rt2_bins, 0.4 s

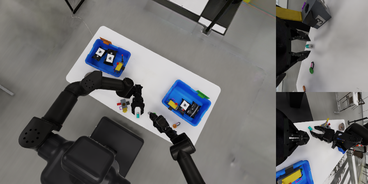R 350 -155 121, 20 65 -73, 95 -31 0, 0. L 313 -60 31, -49 -29 -82, 51 -86 0, 45. Camera 292 -82 1152, 15 9 -98, 52 -85 0

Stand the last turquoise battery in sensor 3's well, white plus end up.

0 128 128 128 128 128 128 255 126 127 120 128 128 128 147
